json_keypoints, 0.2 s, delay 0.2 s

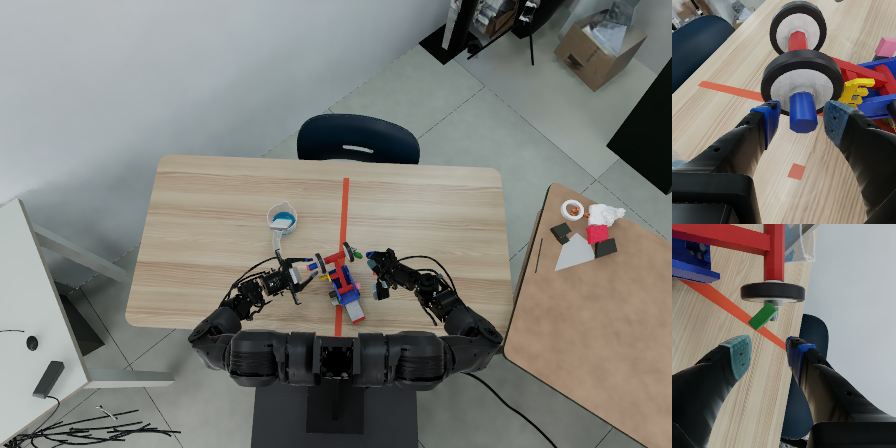R 290 -90 141, 51 76 -39, 42 18 89, 24. L 269 78 120, 46 -85 -26, -87 -39 -29, 31. Camera -41 -6 1324, 35 1 -94, 2 -100 -1
{"right": {"points": [228.7, -181.5, 188.6, 280.4, -93.6, 121.6, 299.2, -85.8, 160.8]}, "left": {"points": [214.1, 180.0, 150.7, 247.2, 68.4, 112.1, 291.8, 88.1, 126.9]}}

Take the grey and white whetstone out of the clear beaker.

{"right": {"points": [228.7, -181.5, 188.6, 280.4, -93.6, 121.6, 299.1, -85.8, 160.8]}, "left": {"points": [206.8, 193.5, 155.3, 239.1, 81.5, 116.5, 285.2, 101.8, 131.8]}}
